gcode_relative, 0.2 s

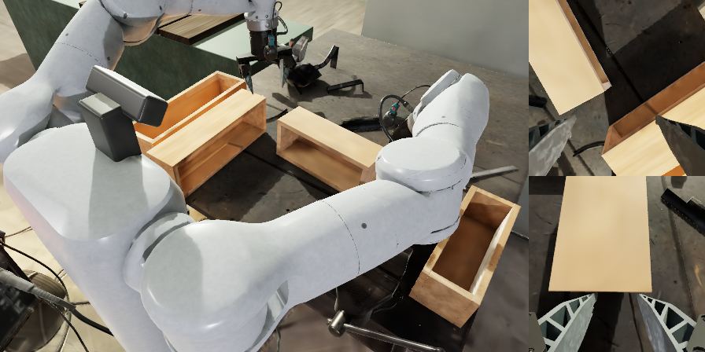R 610 -133 127, 16 43 -89, 99 -5 16, 40. L 554 207 221, -1 -13 -99, -86 51 -6, 82. Camera -103 -355 706, 55 48 -68, 66 -76 0

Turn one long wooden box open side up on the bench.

T1 G91 G1 X0.0 Y0.0 Z0.0 A0.0 B0.0 C0.0 S40.0
T2 G91 G1 X-33.1 Y-12.5 Z-34.3 A13.2 B5.8 C-9.3 S82.3
